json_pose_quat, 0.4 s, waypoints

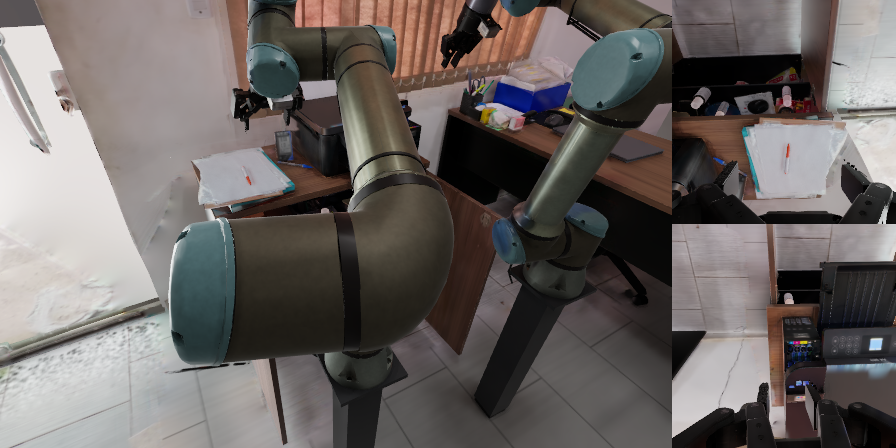R 528 -262 682, 42 2 -91, -6 100 0, 35. L 377 363 637, 49 0 -87, 0 100 0, 88. Camera -416 548 944, 73 -33 -59, -41 -91 0
{"right": {"position": [0.528, -0.262, 0.682], "rotation": [0.216, -0.029, 0.976, 0.005], "gripper": 0.035}, "left": {"position": [0.377, 0.363, 0.637], "rotation": [0.253, -0.002, 0.967, 0.001], "gripper": 0.088}}

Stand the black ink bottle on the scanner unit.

{"right": {"position": [0.477, -0.335, 0.741], "rotation": [0.217, -0.029, 0.976, 0.005]}}
